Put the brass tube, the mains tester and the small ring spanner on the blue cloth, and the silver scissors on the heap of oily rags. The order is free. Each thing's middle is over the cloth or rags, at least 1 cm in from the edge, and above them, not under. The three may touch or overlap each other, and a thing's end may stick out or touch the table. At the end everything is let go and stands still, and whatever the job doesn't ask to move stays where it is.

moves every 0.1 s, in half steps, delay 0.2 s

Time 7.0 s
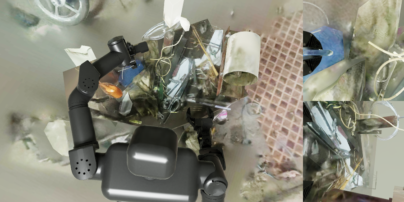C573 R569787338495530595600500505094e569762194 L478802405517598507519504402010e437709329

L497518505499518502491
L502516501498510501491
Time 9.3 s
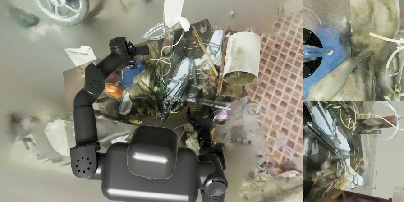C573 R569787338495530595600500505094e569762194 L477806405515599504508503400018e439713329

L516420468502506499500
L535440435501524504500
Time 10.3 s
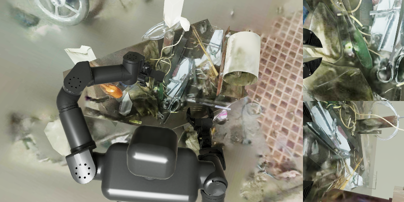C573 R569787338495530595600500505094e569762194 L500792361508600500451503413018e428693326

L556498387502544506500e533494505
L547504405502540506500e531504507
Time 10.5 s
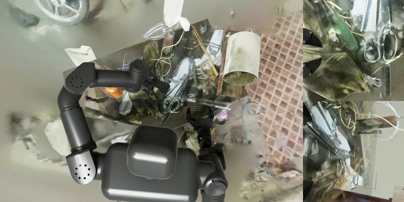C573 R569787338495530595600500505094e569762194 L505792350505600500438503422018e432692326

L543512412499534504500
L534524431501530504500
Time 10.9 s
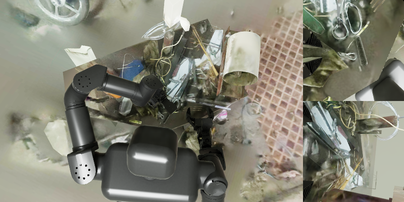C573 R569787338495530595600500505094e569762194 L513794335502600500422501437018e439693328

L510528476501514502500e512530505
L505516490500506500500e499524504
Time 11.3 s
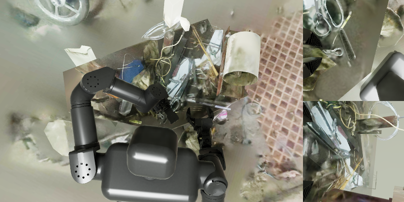C573 R569787338495530595600500505094e569762194 L515800330500600500416500446018e442696329

hold
hold
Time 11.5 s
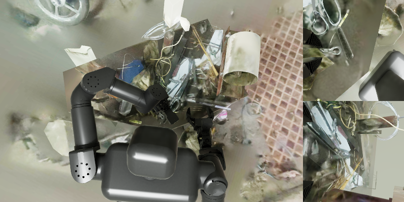C573 R569787338495530595600500505094e569762194 L515800330500600500416500446018e443697329

L507518502500504500500
L512540505500506500500
L507552502
L502550501e503548503
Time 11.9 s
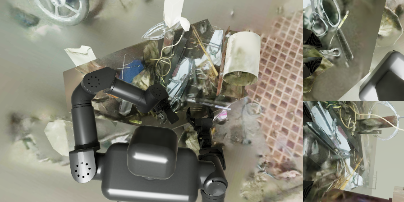C573 R569787338495530595600500505094e569762194 L517803331500600500415500447018e444699329

L500538500e497546503
L498530494
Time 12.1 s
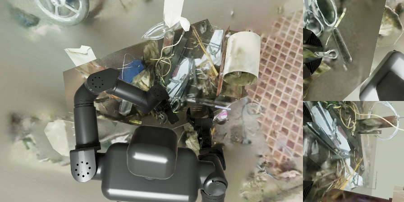C573 R569787338495530595600500505094e569762194 L517808331500600500414500448018e445703329

L499514498
L498506501
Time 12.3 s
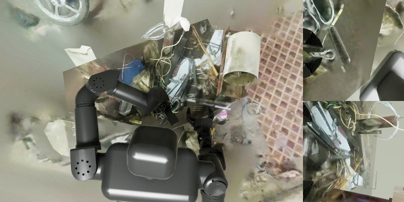C573 R569787338495530595600500505094e569762194 L517811331500600500415500448018e445706329

hold
hold
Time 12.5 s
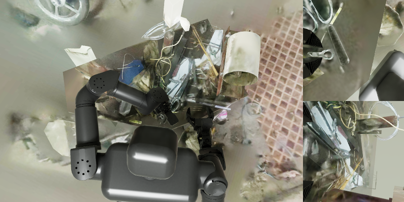C573 R569787338495530595600500505094e569762194 L517811331500600499415500448018e445707329

hold
hold
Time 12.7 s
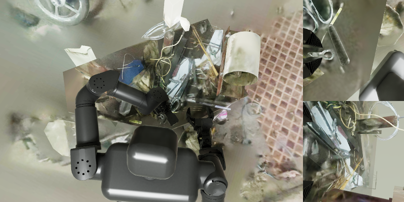C573 R569787338495530595600500505094e569762194 L517811331500600499415500448018e445707329

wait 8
L500500500500502500482
L500500500500502500482
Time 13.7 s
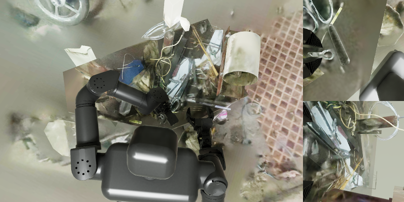C573 R569787338495530595600500505094e569762194 L517812331500600500415500448015e445707329

L500500500500500500489
L500498500500500500493
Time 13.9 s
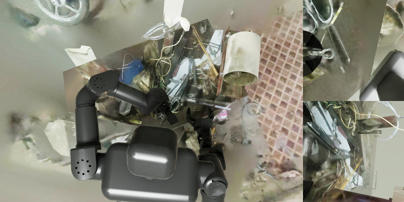C573 R569787338495530595600500505094e569762194 L517812331500600500414500448008e445707329

L500498500500500500493
L500500500500500500493
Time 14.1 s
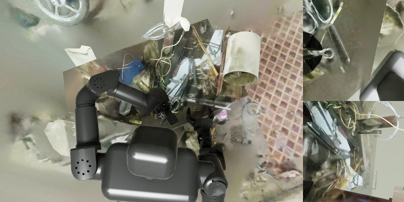C573 R569787338495530595600500505094e569762194 L517812331500600500414500448008e445707329

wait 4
L500478500
L500456500500496500493
L501422504501484498493
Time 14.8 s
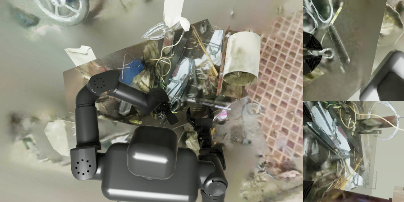C573 R569787338495530595600500505094e569762194 L517811331499600500414499448008e444706329

L502404506501474498493
L489418526501470498493e466484498
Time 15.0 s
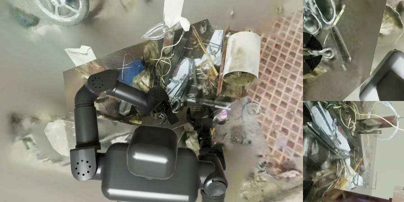C573 R569787338495530595600500505094e569762194 L516804331499600499417499444008e443703329

L476440545501470498493e457496496
L452472571499466498493
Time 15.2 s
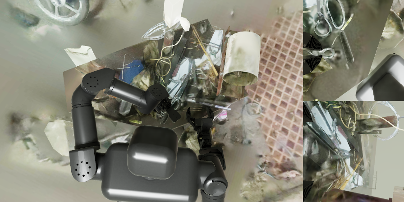C573 R569787338495530595600500505094e569762194 L515795333499600500424500435008e440701329

L440488591499464498493
L427496605500462500493
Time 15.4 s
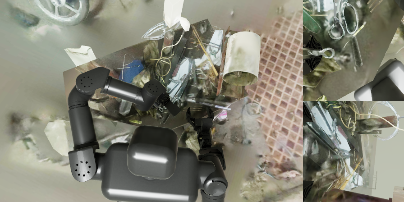C573 R569787338495530595600500505094e569762194 L511792339500600500432500427008e435700328

L425498604500462500493
L425498604500462500493
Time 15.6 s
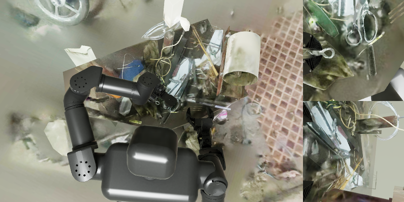C573 R569787338495530595600500505094e569762194 L502792353500600500445500417008e429701327

L427500603498462499493
L426502601498462499493
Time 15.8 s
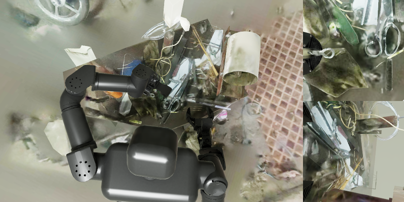C573 R569787338495530595600500505094e569762194 L494792363500600500457500410008e426701327

L425500604500462500493
L429500598500464500493
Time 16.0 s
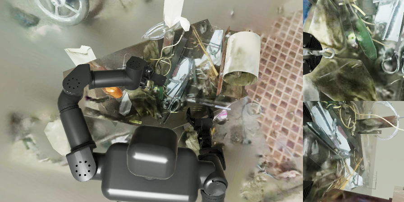C573 R569787338495530595600500505094e569762194 L489792371500600500466500406008e425702326

L434500593500466500493e505524503
L450508571500472500493e512528505
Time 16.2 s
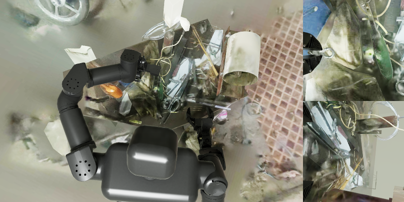C573 R569787338495530595600500505094e569762194 L481792382500600500478500402008e425704326

L464514555499476498493
L477532536499480498494
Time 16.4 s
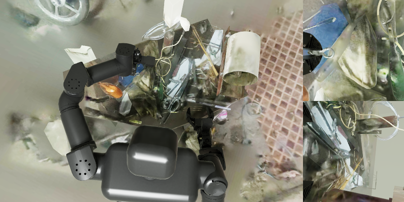C573 R569787338495530595600500505094e569762194 L475792390499600500489500401008e426706327

L483550526499478498493
L493556512498480499494
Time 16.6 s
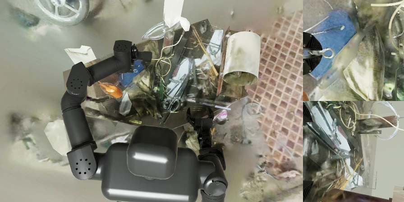C573 R569787338495530595600500505094e569762194 L472795394500600501497501400008e428709327

L496550507499484498494
L501536504499492498494
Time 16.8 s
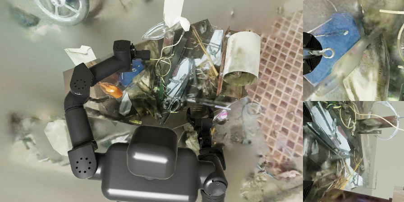C573 R569787338495530595600500505094e569762194 L471801395500600500504500400008e430712328

L502526499
L504512499
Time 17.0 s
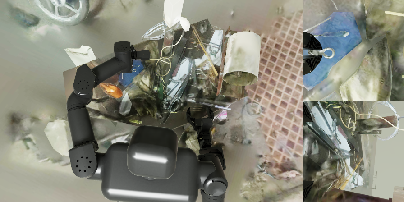C573 R569787338495530595600500505094e569762194 L470805396500600500508500400008e432715328

hold
hold
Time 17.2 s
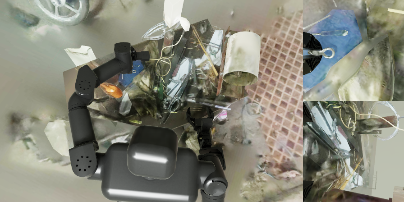C573 R569787338495530595600500505094e569762194 L470807396500600499508499400008e432716328

hold
hold
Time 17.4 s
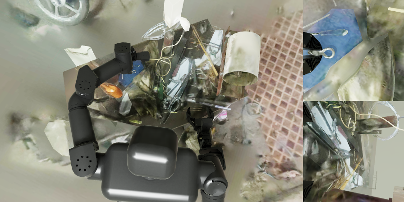C573 R569787338495530595600500505094e569762194 L471806396500600500507500400008e432716328

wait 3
R492500502489500499460 L502500499500500500514
R483500505479500498460 L502500499500500500512
R467488514466498498460e541552580 L500500500500500500509
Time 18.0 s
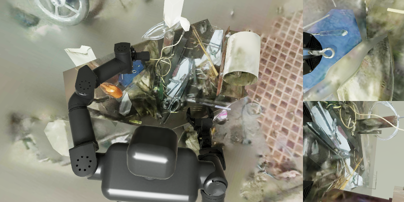C573 R569789337496535594600500505091e570763195 L471806396500600500507500400009e432716328

R458488519455498497465e525590653
R452478523448496495481e501602725 L501476498
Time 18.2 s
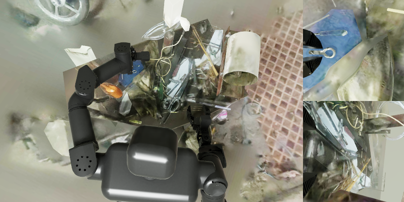C573 R565791338496550587600501504053e573769204 L471806396500600500507500400017e432716328

R445486527465494496490e511570699 L501450496
R474472518457492488500e579530737 L500460500
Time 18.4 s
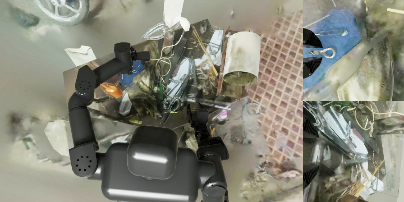C573 R562791338495558581600504503042e574774214 L471805395500600499507499400018e432715328

R486472515470492490500e581504672 L499486502
R488480508451494490500e688434688 L501470475501502502500
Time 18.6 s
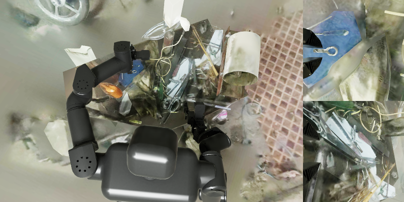C573 R556791340495566575600503504039e577778229 L471800396501600500507500400018e431713328

R479478513434494490500e769338735 L505438453501504502500
R483498505413500488500e766272767 L513446419502510499500
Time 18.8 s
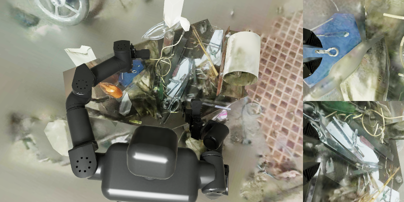C573 R553789342493568573600503506039e584777238 L471799393500600499507499400018e428711327

R508534491393508478500e709234774 L516474387500514500500
R546562486396542475500e637258720 L518494365498516501500
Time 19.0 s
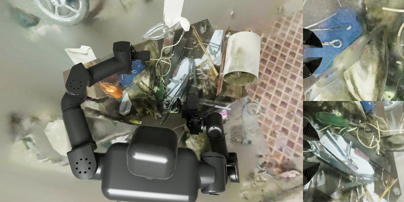C573 R541783345481572567598510516039e598769254 L472792387500600501505501400018e423708326

R570566498413572476500e575298661 L521496366500518500500
R562562504432586481500e530348621 L518498365499518498500
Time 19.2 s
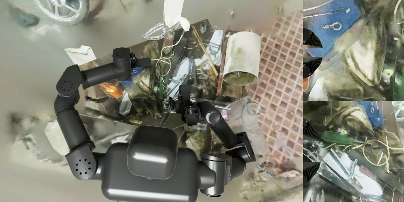C573 R535785344482586548598513515039e610755271 L473792373500600500500500400018e417706324

R534550511452584487500e494400592 L517500361499516498500
R502542512469572495500e472444573 L518500363500516500500
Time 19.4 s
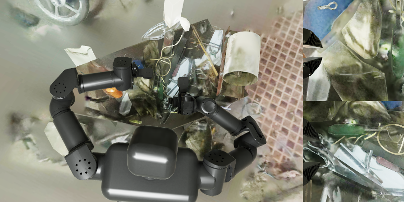C573 R539791344495596529599509488039e613742283 L475792359500600500494500400018e412707322

R479534513479558500500 L520500365498516501500
R476526509484544503500 L518504378498514499500
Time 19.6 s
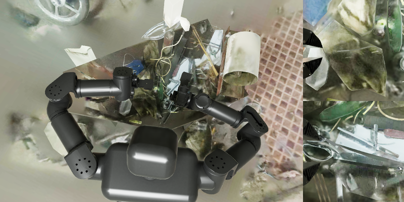C573 R540795346504598517591504459039e611735291 L476792346500600501489501401018e410710320

R479520506487534504500 L517506397500514500500
R487512506492524502500 L513516423502512499500
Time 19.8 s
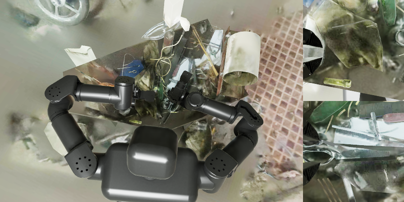C573 R537798346505599510583502444039e607734295 L478793332500600499485499401018e411710321

R491508505494516502500e487482520 L509530439502510499500
R496504501496508501500e495472518 L503534455498506501500e514508506
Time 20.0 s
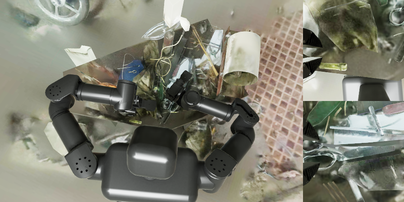C573 R536799347504600507577501437039e605734298 L479794324501600500481500402018e412710322

R501500504 L502532470499506502500e514496506
L499516490
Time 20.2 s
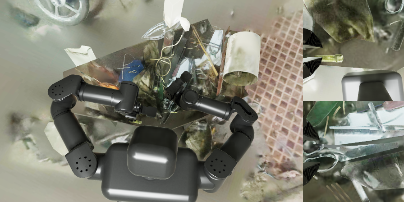C573 R535800347504600505575500434039e604732299 L480798318501600500478500403018e414711322

Re499490504 L498506494
Re499490504
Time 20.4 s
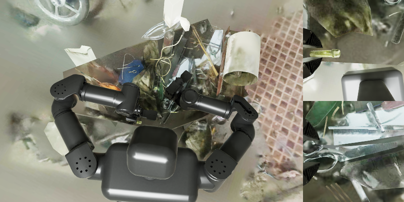C573 R535800347504600505575500434039e604731300 L480800317500600500477500403018e414710323

hold
hold
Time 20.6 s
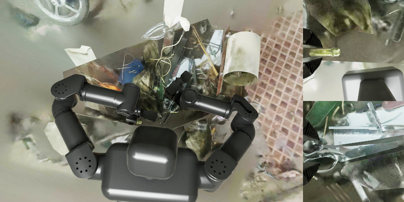C573 R535800347504600505575500434039e604731300 L480800317500600500477500403018e415710323

hold
hold
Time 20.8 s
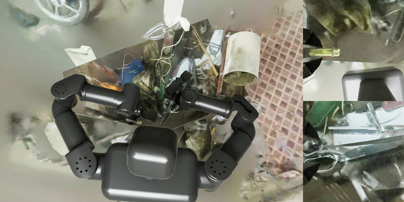C573 R535800347504600505575500434039e604730300 L480800317500600500477500403018e415710323

hold
R498520501 L498520501500494500515
R498542499 L498542499500490500515
R499552496 L498550494498492501511
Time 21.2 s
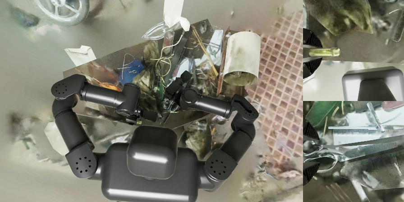C573 R535801348504600505575501434039e604731300 L480801318500600501478501402021e415712323

R499550496e490494509 L498546494498496501505e507498502
R499538498e491484513 L499536498e508480506
